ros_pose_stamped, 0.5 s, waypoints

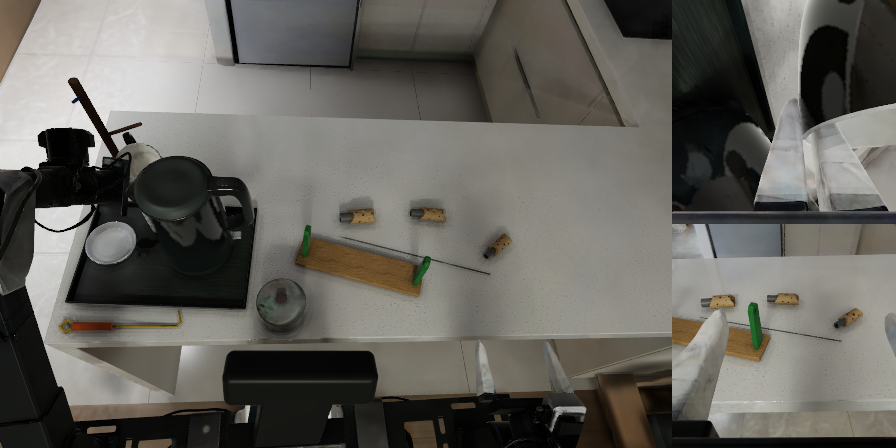R 134 -335 237, 100 1 -5, 1 -100 0, 97. L 493 324 112, 55 -32 -77, 79 -10 60, 6. Camera -5 -3 871, 48 -9 -87, -2 -100 9
right_pose: {position: {x: 0.1341, y: -0.3351, z: 0.2372}, orientation: {x: -0.726, y: -0.002, z: -0.688, w: 0.002}}
right_gripper: {position: 0.0968}
left_pose: {position: {x: 0.4928, y: 0.3240, z: 0.1119}, orientation: {x: 0.732, y: 0.592, z: 0.119, w: 0.314}}
left_gripper: {position: 0.0058}

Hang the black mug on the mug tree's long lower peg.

left_pose: {position: {x: 0.5251, y: 0.3122, z: 0.1151}, orientation: {x: 0.789, y: 0.485, z: 0.179, w: 0.332}}
left_gripper: {position: 0.0000}
